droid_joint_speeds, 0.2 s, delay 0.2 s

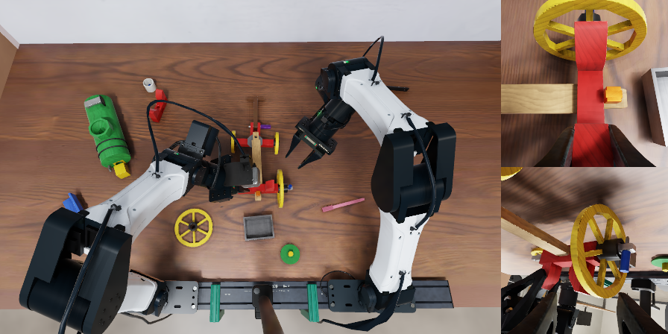R joints 13 128 103 -89 -37 40, 318 -82 118, -43 53 -73, -63 -76 -17, 35. L joints -20 94 48 -27 38 62, 258 45 88, 2 -64 -76, -100 -2 0, 20. Camera 56 27 794, 34 0 -94, 0 -100 0

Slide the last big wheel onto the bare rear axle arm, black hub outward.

[0.29, 0.10, 0.41, 0.02, 0.45, -0.06, 0.62, 0.00, 0.00, 0.00, 0.00, 0.00, 0.00, 0.95]
